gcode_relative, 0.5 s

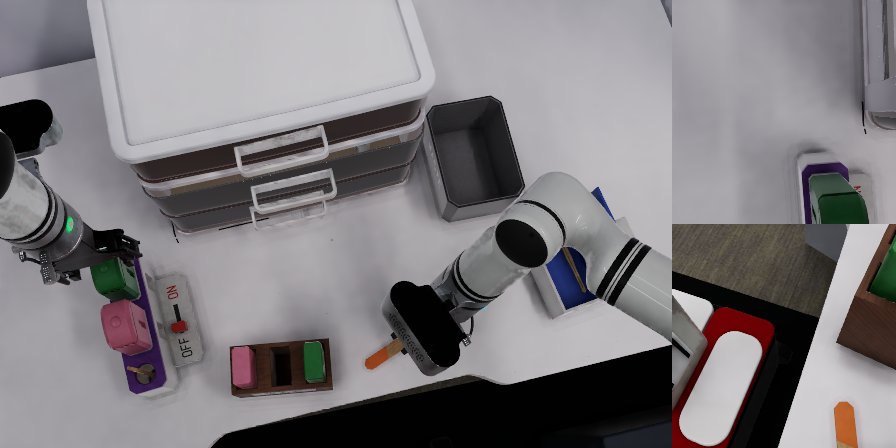R 250 -84 53, -13 32 -94, 93 36 0, 17. L 392 249 187, 0 0 -100, 6 -100 0, 56. Camera 159 27 978, 27 -6 -96, -21 -98 0

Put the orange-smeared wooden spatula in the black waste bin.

T1 G91 G1 X0.1 Y0.1 Z-11.8 A0.0 B0.0 C0.0 S32.2
T2 G91 G1 X0.0 Y0.0 Z0.0 A0.0 B0.0 C0.0 S57.3
